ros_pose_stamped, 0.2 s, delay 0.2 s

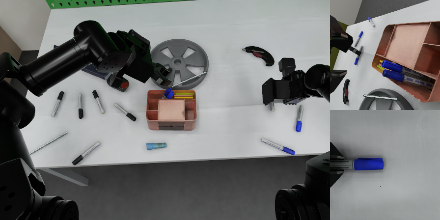R 459 -438 19, 26 -1 -97, -7 -100 0, 14. L 455 8 220, -6 -74 -67, 96 14 -24, 45. Camera -1 -1 857, 46 2 -89, -3 -100 -4
right_pose: {position: {x: 0.4592, y: -0.4382, z: 0.0186}, orientation: {x: 0.991, y: -0.035, z: 0.132, w: 0.003}}
right_gripper: {position: 0.0143}
left_pose: {position: {x: 0.4546, y: 0.0080, z: 0.2204}, orientation: {x: 0.561, y: 0.722, z: -0.340, w: 0.220}}
left_gripper: {position: 0.0454}

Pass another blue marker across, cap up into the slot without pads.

right_pose: {position: {x: 0.4533, y: -0.4184, z: 0.0680}, orientation: {x: 0.987, y: -0.016, z: 0.158, w: -0.010}}
right_gripper: {position: 0.0000}
left_pose: {position: {x: 0.4548, y: 0.0080, z: 0.2202}, orientation: {x: 0.561, y: 0.722, z: -0.339, w: 0.221}}
left_gripper: {position: 0.0458}
